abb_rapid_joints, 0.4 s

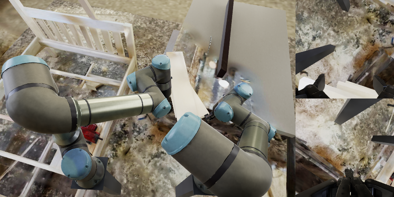R joints 49 -109 145 -117 -81 -65, 295 -326 64, -1 23 -97, -41 89 21, 0. L joints 31 -85 113 -122 -101 11, 327 -78 146, -13 -14 -98, 92 34 -17, 88. Camera -153 -3 987, 53 2 -85, 4 -100 0
T_ROB_R: MoveAbsJ [49.1,-109.2,144.7,-117.2,-80.7,-65.2], vmax, fine, tool0;
T_ROB_R: g_MoveTo 0.0;
T_ROB_L: MoveAbsJ [31.1,-84.7,113.2,-122.0,-101.1,10.6], vmax, fine, tool0;
T_ROB_L: g_MoveTo 87.6;

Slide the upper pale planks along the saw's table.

T_ROB_R: MoveAbsJ [50.8,-106.2,146.1,-121.9,-80.2,-63.5], vmax, fine, tool0;
